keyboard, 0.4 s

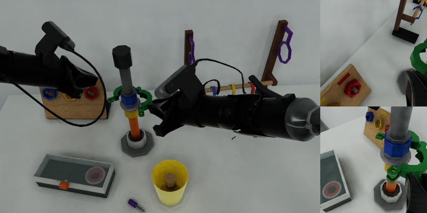R -26 415 408, -72 42 55, 61 1 79, 10. L -167 376 459, 61 61 50, 62 2 -78, 0. Camera 579, -3 71 70, 100 4 0

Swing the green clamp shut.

R> x10 L> d1 f33 w15 e4 l1
